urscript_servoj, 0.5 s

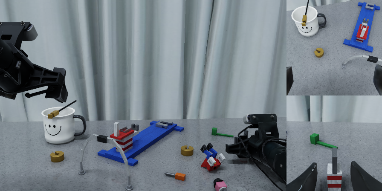R joints 0 108 -40 -6 -55 3, 474 -272 31, 98 9 -17, 9 -100 0, 41. L joints -18 55 -62 3 49 -5, 280 215 219, 76 -19 -62, -24 -97 0, 100. Camera -287 31 369, 96 -3 -27, -3 -100 0
servoj([-0.0031, 1.8853, -0.6913, -0.1078, -0.9649, 0.0592]) # right
rq_move(151) # right
servoj([-0.3128, 0.9628, -1.0903, 0.0524, 0.8607, -0.0844]) # left
rq_move(0) # left

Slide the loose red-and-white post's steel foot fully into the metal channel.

servoj([-0.0054, 1.8896, -0.6906, -0.1190, -0.9751, 0.0626]) # right
rq_move(247) # right
